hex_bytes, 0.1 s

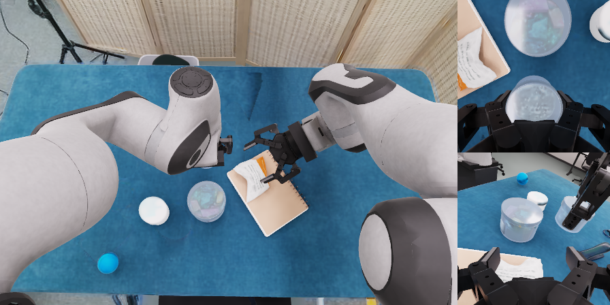R 70 776 274, -82 48 -29, -47 -30 83, 85. L -55 763 292, 1 100 -1, -100 0 -6, 57. Camera 884, 0 93 37, 100 -1 0

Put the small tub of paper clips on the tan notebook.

80F82380477F86E89B01080D7B57FD7F77F482CCD0
